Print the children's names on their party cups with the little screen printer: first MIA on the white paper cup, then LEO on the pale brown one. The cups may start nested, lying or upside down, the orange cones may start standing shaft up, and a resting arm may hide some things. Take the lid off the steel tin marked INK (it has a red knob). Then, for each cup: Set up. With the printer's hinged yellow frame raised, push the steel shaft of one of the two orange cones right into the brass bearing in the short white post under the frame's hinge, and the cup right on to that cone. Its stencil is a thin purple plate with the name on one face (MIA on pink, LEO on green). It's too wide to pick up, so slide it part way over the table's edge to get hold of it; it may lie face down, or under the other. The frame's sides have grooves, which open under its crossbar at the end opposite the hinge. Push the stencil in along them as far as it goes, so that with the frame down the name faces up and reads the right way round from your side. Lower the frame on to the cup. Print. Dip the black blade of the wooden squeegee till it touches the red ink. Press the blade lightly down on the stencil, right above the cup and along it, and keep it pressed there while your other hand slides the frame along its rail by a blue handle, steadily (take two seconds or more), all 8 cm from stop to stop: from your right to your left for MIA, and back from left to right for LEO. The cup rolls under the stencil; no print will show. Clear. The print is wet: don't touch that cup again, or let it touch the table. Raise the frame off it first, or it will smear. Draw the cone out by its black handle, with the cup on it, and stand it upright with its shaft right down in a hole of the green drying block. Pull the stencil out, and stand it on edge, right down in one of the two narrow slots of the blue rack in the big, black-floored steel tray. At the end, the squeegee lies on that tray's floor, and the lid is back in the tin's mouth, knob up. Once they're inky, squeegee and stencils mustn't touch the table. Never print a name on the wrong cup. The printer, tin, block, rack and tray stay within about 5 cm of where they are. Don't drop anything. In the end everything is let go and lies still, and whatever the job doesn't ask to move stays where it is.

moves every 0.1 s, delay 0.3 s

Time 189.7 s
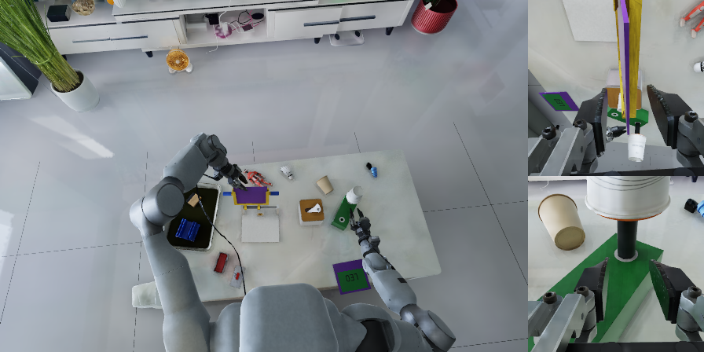C565 R612848365492537593600500508036e631761229 L483797374548585481500521598032e429685311

L503507499
L503507499
L503506498
L502504499500500500468
L500502500500500500468
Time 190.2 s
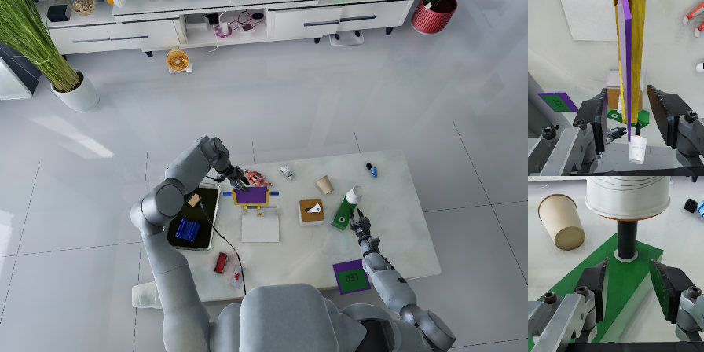C565 R612848365492537593600500508036e631761229 L485800374549585481500521598032e428687311

L500501500500500500478
hold
hold
hold
hold
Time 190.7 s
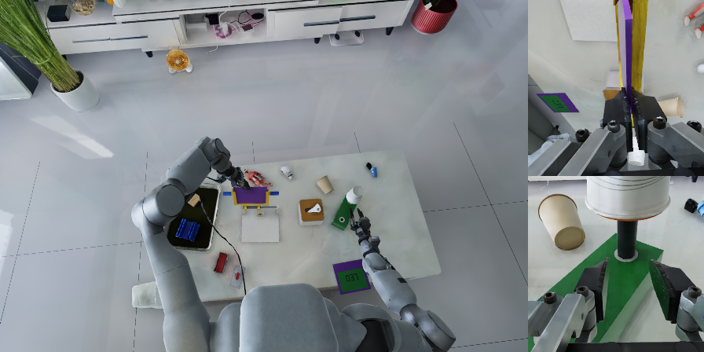C565 R612848365492537593600500508036e631761229 L485802374549585481500521598003e428688311

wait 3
L500490501
L500480503
L500466506
L500459508
L500454510
L501453511
L501452512
L501451512e499487495
